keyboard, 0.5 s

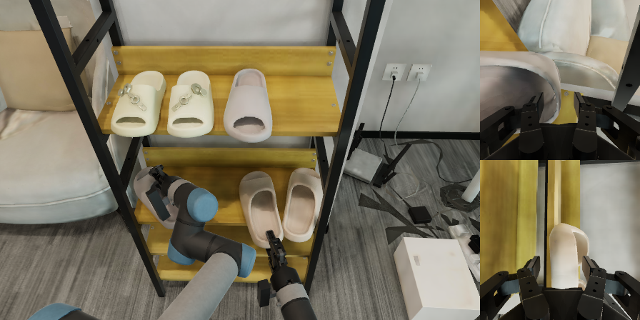R 75 907 542, -26 7 96, -1 -100 7, 57. L -266 848 728, -59 44 68, -32 -90 30, 41. Camera 1401, -1 72 69, 100 1 0

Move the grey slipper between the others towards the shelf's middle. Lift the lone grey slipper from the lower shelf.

R> a2 f1 w6 e1 x40 L> a6 f5 w7 x40
